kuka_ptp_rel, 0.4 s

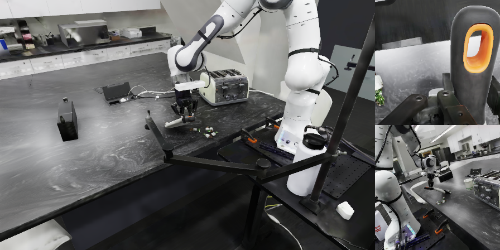R joints 8 21 30 -125 10 128 40, 344 -350 136, 9 41 -91, 98 -19 1, 34. Camera 941 449 710, -51 -69 -52, -80 60 0

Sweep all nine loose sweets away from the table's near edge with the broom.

PTP_REL {A1 -0.40, A2 -3.33, A3 0.46, A4 0.41, A5 1.79, A6 -3.63, A7 -0.45}
GRIP(0.2)
